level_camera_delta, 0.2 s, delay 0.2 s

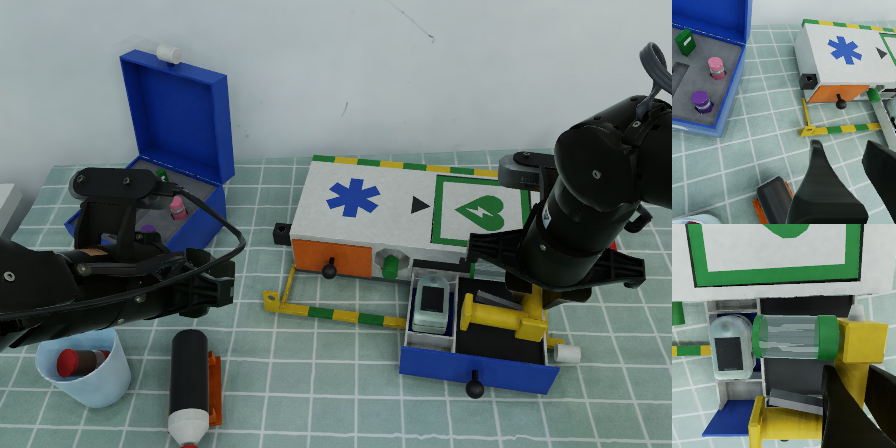R 171 463 315, 1 98 19, 98 3 -21, 20. L -138 410 313, 38 68 63, 92 -20 -33, 34. Camera 557, -3 75 66, 100 4 0

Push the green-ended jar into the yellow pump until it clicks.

R504507496498500498480 L500500500500500500499
